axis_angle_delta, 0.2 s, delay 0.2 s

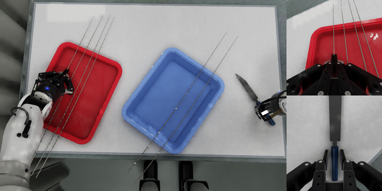R 379 -302 20, 4 2 -100, 54 -84 0, 27. L 493 404 29, 72 -18 -67, -40 -90 -19, 3. Camera 290 113 837, 15 1 -99, 2 -100 -1

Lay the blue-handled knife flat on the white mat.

right position: 0.0 -0.1 0.0; rotation: 0.51 -0.86 0.01 3.7; gripper: 2.8
left position: -0.1 -0.1 1.1; rotation: 0.23 0.77 -0.59 0.3; gripper: 1.4
